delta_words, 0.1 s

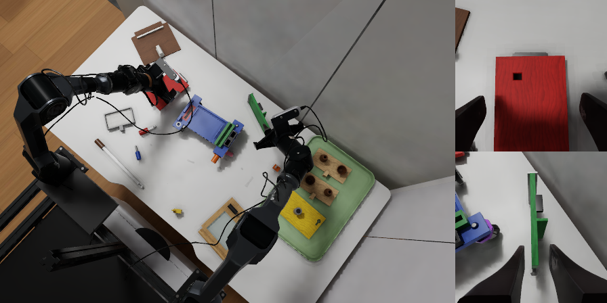R 135 1081 324, -29 71 64, 91 -1 42, 26. L -216 1134 492, 36 87 33, 68 0 -73, 98. Camera 1191, 0 98 22, 100 0 0

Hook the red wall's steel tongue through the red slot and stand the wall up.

R close 1 L right 1 up 1 away 3 tipaway 0 open 1
